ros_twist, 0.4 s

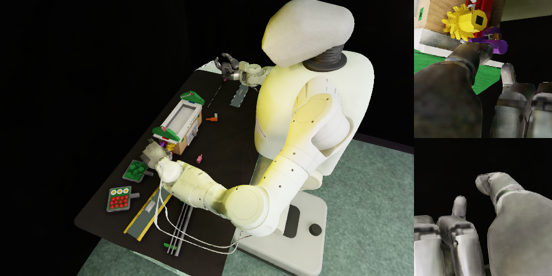R 463 -398 243, 70 -33 63, -70 -49 52, 23, tips -31 -81 198, -27 -108 197, -15 -76 100, 4 -80 92, 22 -87 79. L 537 219 129, 32 -63 -70, 92 3 39, 22, tips -32 89 193, -31 117 192, -12 79 98, 5 80 91, 24 86 80. Camera 148 690 863, 22 -61 -76, -94 -34 0

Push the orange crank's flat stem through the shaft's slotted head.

right_twist: {linear: {x: 0.000, y: 0.000, z: 0.000}, angular: {x: 0.00, y: 0.00, z: 0.00}}
right_gripper: {position: 0.026}
right_thumb: {thumb_x: 0.000, thumb_y: 0.000, thumb_z: 0.000}
right_index: {index_x: 0.000, index_y: 0.000, index_z: 0.000}
right_middle: {middle_x: 0.000, middle_y: 0.000, middle_z: 0.000}
right_ring: {ring_x: 0.000, ring_y: 0.000, ring_z: 0.000}
right_little: {little_x: 0.000, little_y: 0.000, little_z: 0.000}
left_twist: {linear: {x: -0.018, y: 0.038, z: 0.039}, angular: {x: 0.00, y: 0.00, z: 0.00}}
left_gripper: {position: 0.024}
left_thumb: {thumb_x: 0.000, thumb_y: 0.000, thumb_z: 0.000}
left_index: {index_x: 0.000, index_y: 0.000, index_z: 0.000}
left_middle: {middle_x: 0.000, middle_y: 0.000, middle_z: 0.000}
left_ring: {ring_x: 0.000, ring_y: 0.000, ring_z: 0.000}
left_little: {little_x: 0.000, little_y: 0.000, little_z: 0.000}
